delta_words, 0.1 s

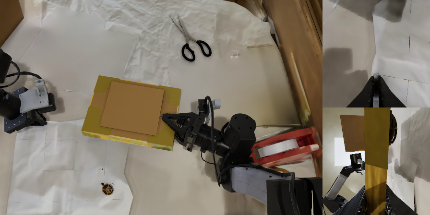R 127 723 328, -88 15 44, 13 99 -7, 17. L -189 802 335, 55 84 3, 23 -12 -96, 8. Camera 857, 14 89 44, 99 -16 0

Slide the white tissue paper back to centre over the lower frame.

R tipaway 0 close 17 L right 4 down 6 away 8 tipaway 1 ccw 1 close 8
